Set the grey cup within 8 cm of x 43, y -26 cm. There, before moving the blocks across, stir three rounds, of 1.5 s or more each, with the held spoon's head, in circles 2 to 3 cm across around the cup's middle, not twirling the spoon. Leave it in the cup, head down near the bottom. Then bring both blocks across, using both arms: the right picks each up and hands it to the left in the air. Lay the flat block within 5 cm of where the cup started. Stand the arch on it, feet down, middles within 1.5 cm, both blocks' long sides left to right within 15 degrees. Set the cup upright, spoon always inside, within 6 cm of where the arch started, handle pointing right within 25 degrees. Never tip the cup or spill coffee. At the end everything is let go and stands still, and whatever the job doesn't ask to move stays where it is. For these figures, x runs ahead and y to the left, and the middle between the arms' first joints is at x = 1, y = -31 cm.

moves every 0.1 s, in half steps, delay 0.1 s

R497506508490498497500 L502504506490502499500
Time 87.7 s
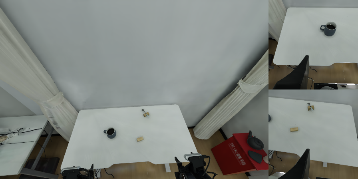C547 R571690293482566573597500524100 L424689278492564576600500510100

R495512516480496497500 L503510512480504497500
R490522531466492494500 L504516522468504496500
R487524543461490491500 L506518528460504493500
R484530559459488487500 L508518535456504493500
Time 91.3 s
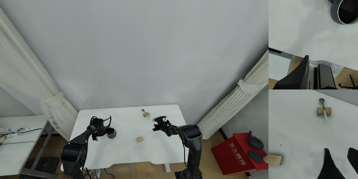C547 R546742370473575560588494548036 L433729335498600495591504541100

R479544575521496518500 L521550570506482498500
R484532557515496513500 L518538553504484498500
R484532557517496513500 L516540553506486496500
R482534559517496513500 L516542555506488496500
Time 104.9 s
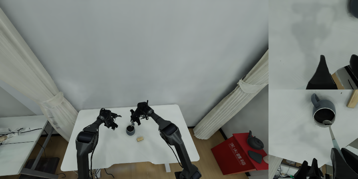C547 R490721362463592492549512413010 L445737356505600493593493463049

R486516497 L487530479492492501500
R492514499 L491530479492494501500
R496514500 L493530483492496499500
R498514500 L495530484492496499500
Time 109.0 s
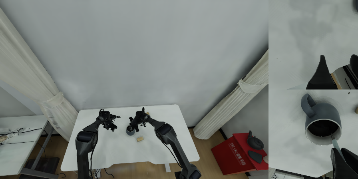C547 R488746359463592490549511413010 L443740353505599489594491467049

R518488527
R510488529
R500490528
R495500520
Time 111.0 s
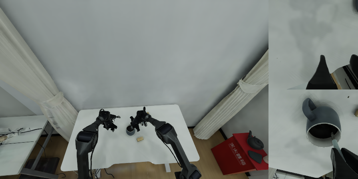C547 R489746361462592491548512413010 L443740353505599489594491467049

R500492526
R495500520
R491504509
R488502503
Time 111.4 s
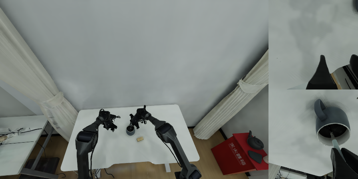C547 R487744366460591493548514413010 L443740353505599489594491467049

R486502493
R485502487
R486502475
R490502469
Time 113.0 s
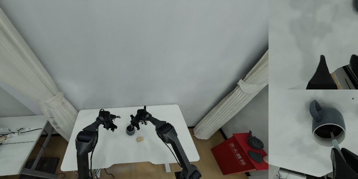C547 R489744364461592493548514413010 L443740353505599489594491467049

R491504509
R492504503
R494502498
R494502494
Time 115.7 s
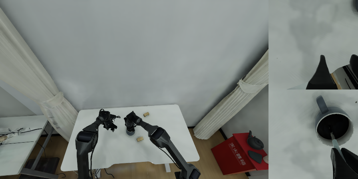C547 R481747360486599507560514421010 L443740353505599489594491467049

R497516486518492475491
R498510494511496485491
R502504498507498492491
hold
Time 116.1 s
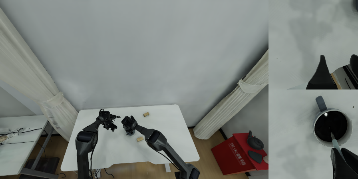C547 R480749358498599515565513425010 L443740353505599489594491467049

hold
R502498502500498500525
R502498502500500500525
R500498502500500500518
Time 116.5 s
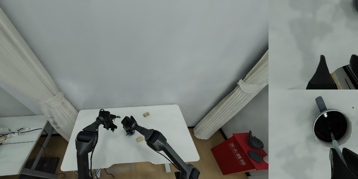C547 R480749358498599515565513425024 L443740353505599489594491467049

hold
hold
hold
hold
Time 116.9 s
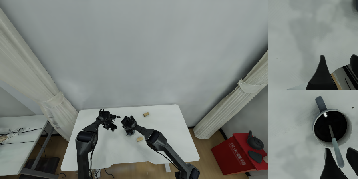C547 R480749358498599515565513425034 L443740353505599489594491467049

hold
hold
R500482494
R503460492
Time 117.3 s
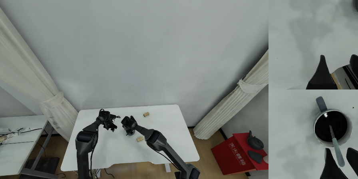C547 R480749358498599515565513425034 L443740353505599489594491467049

R511436487
R519418483
R544446479492502503500
R564482476481504507500
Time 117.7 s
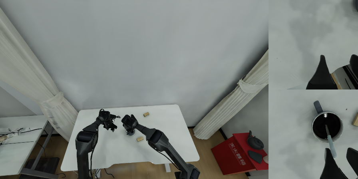C547 R482740356499599515565512425034 L443740353505599489594491467049

R570510479477506510500
R571528487477512516507
R567532489478514523507
R555530492482514523500
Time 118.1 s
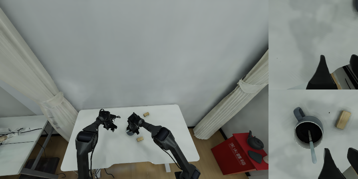C547 R495742352496600502561504421038 L443740353505599489594491467049

R553534492486518523506
R553540494488522523506
R549538493490522521500
R544546497491522519500
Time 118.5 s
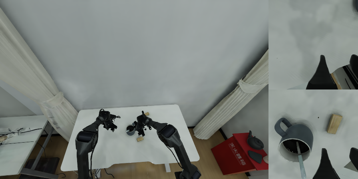C547 R505748349486599493552501415045 L443740353505599489594491467049

R538548499493522516500
R534546498495520514500
R530544498497518510500
R520536497498512506500
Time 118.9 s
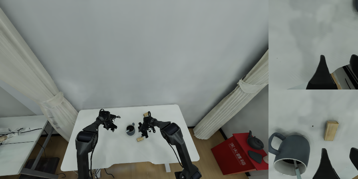C547 R511755349477597490542501409045 L443740353505599489594491467049

R514534497498510504500
R510532499498506502500
R510532497498506502500
R510532497
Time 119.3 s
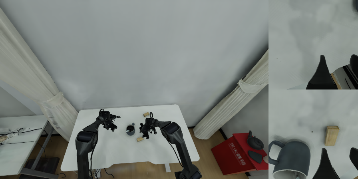C547 R513759349474596491538502408045 L443740353505599489594491467049

R510528497
R510528499498506500500
R510526499498506500500
R510526497498506500500
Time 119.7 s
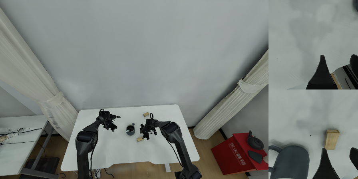C547 R514762348474596490537501407045 L443740353505599489594491467049

R508518499
R508514499
R506510496
R506510496
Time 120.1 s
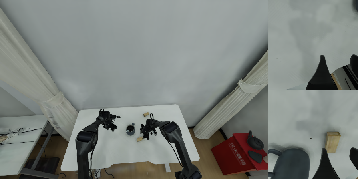C547 R514764349474596491536501407045 L443740353505599489594491467049

R506510496
R506510496
R506508498
R504504500
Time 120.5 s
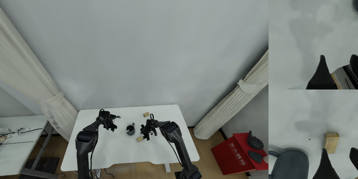C547 R515765348474596490535500406045 L443740353505599489594491467049

hold
hold
hold
hold
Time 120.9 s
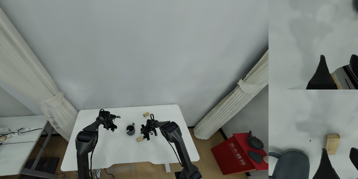C547 R515765349474596491535501406045 L443740353505599489594491467049

hold
R496510496 L508498495500490500500
R493522491 L517494491498480500500
R491536491 L525490486496466498500
R489544491498498500500 L535484482496458496500
R486544493 L539482483496454496500
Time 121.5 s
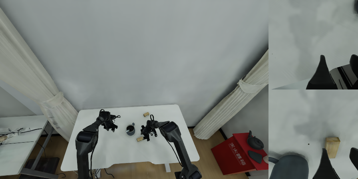C547 R515769348474596490534500406045 L445740352507599489597491479049

R484542497 L539482483496452498500
R484530501 L535484484494452498500
R486520503 L533486484494452498500
R488508505 L531486484494452498500
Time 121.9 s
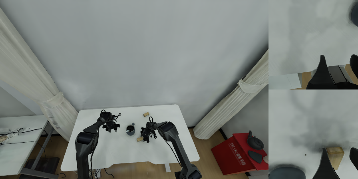C547 R515776346474596489534498406045 L450738349510599489599490506049

R488502505 L531488484492452497500
R488500505 L531488486492452497500
R490500503 L531488486492452497500
R490500503 L531488484490452497500
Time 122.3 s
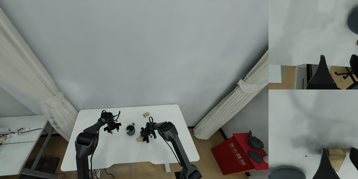C547 R515777347474596489534499406045 L454737347514598488594490533049

R490500501 L531488484490452497500
R492500501502498500467 L529488484490452497500
R494500500500500500467 L529488484488452497500
R498484500500500500480 L529488484488454497500
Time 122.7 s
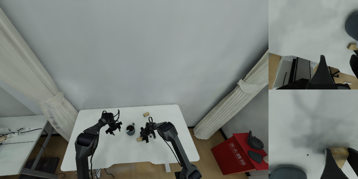C547 R513777347474596490535500406030 L458735345518597487581492557049

R500472498498500500485 L529490486488454497500
R496454496498502502485 L529490484488454499500
R494438494496504504485 L529490482486454499500
R489424487493510508490 L531490484486454499500
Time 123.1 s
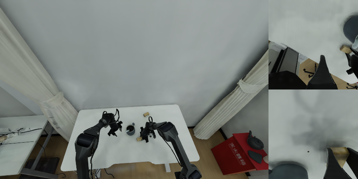C547 R513774347473596490534500406028 L462734344522597486563496577049

R485418483491514509490 L531490484486454499500
R474424474485518511490 L531490482484454499500
R464430467481518513490 L531492482484454499500
R455438459477518512490 L531492482484454499500
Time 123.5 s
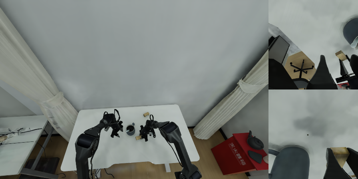C547 R510764345468594488527497404028 L466734342526596485541503591049

R449442454475518514490 L531492482482454501500
R443446454473516514490 L533492482482454501500
R443448458475514514490 L535492482484456501500
R456458471481510511490 L527494486488470499500
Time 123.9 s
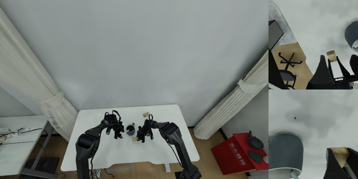C547 R502757339461590480519486403028 L470733339529594484516512598049

R461458479485508511490 L527494486488472499500
R465460483489508509490 L525496488490474499500
R467460484489506509490 L527496488488474501500
R473464486491504507490 L521498489492480501500
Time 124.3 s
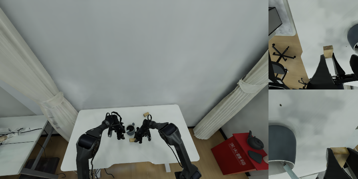C547 R496754335456586475515479403028 L474733337532593482500519598049

R477466488493502508490 L519498493494486502500
R480468493496502506490 L517498493494490500500
R480468493496502506490 L517498493496490500500
R480468493496502506490 L517500493496492500500
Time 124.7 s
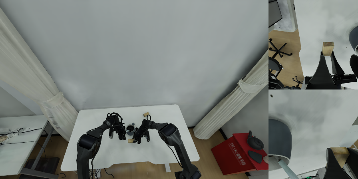C547 R493751333454584473514477404028 L476733336532593482492522597049

R482468493496502506490 L517500493494492500500
R482468493496502506490 L515500493494492500500
R486470495498502506490 L510502495496494500500
R490474497 L508502497
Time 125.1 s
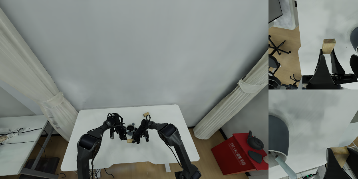C547 R491750332452583472514475404028 L478732336533592481487524596049

R492478497 L506502496
R494480498 L506502496
R496480498 L506502496
R498484498 L504502498
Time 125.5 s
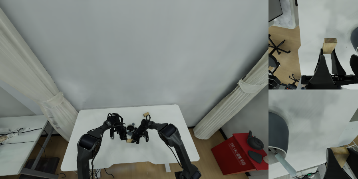C547 R490748332451583472514475404028 L478732336533592481486525596049

R498490498
hold
hold
hold
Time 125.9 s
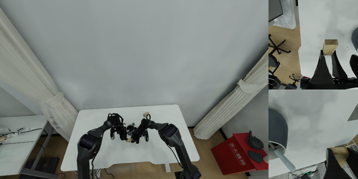C547 R490747332451582471514475404028 L478733335533592481486525596049

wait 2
L504510498
R502500500 L506522494
L509536491
L511546489500500502500
L511548487
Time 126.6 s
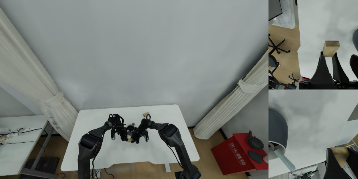C547 R490747332451582471514475404028 L480736335534592481485525596049

L511544489
L509534491
L507526492
L502516494
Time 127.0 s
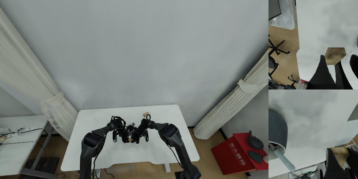C547 R490747332451582471514475404028 L482742334533592481485525596049

L498510494
L498506496
L496504496
L496504496
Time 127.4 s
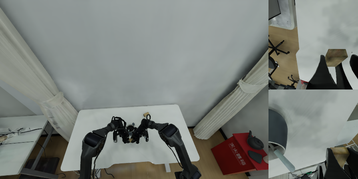C547 R490747332451582471514475404028 L482743333533592481485525596049

L496504496
L498504496500500500464
L498502498500500500464
L498500500500500500477
L498500502502500500485
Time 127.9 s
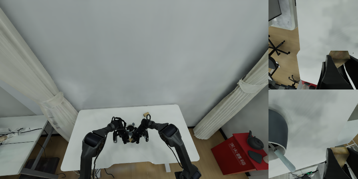C547 R490747332451582472513475404028 L482744333533592481486525596028

L498500502500500500485
L498500502500500500485
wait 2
R498500500500500500520
R498500500500500500520
R500500500500500500515
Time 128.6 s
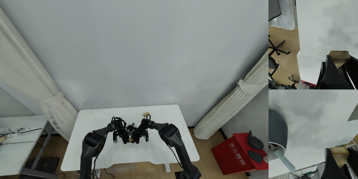C547 R490747332451582471514475404039 L482744333533592481486525596028

hold
hold
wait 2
R510484507
R519468513
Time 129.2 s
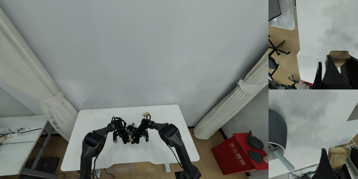C547 R490746332451582471514475404047 L482744333533592481486525596028

R527458518 L485500509500498500490
R536460523 L471500518
R545480543502500496500 L456500525502496496490
R548496564506502496500 L452500527504498494490
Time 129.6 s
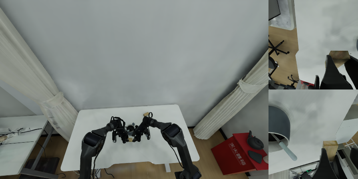C547 R493740334450582471514475404047 L479744334534592482484525596028

R543506565508502497500 L458500521
R545516569512500495500 L461500519502498494490
R545526571517498493500 L459502519503498492490
R547528576521496491500 L456504521503498492490
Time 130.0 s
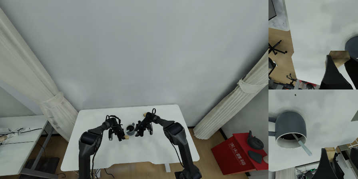C547 R499739345450583477512481403047 L472744339536592485484522596028

R548528582525494492500 L452506521505498490490
R548528588529494490500 L453508519505500490490
R548528590529492490500 L455510519505500490490
R548528590531490488500 L454514521507502490490
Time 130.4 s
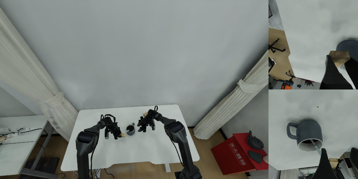C547 R505741357453587486515493401047 L463745344540591488484519597028

R548528590531490488500 L454514523509502489490
R546528583529490486500 L456514525511502489490
R546528583529488486500 L456514527511502491490
R546528585531488484500 L454516529513502491490
